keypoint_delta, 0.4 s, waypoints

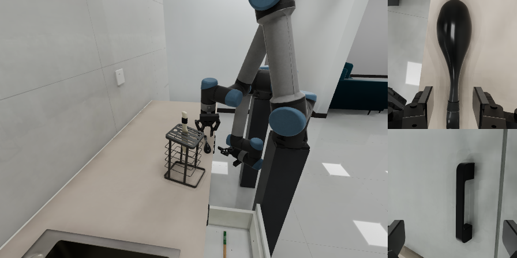R 207 732 1104, -66 0 75, -75 1 -66, 85. L 70 503 873, 0 99 10, -100 0 -3, 36. Camera 952, 0 48 88, 100 0 0

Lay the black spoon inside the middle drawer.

R500500500503500503496500497 L499541501495501501504501501
